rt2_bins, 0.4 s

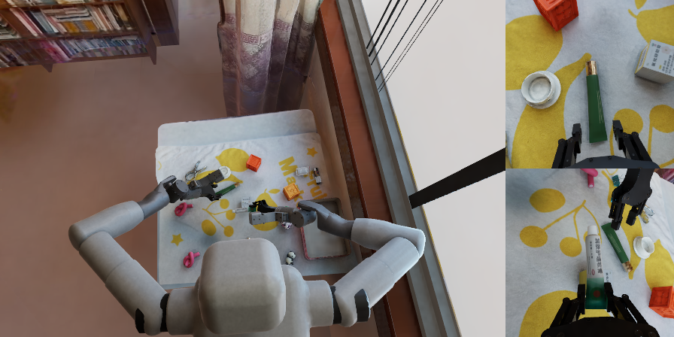R 344 -18 109, 31 70 -64, 89 3 45, 23. L 450 131 58, 26 -51 -82, -90 -45 0, 41. Camera 42 -12 1282, 38 -1 -92, -4 -100 0

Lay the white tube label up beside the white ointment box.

0 122 123 92 108 178 119 255 127 129 127 128 129 128 107
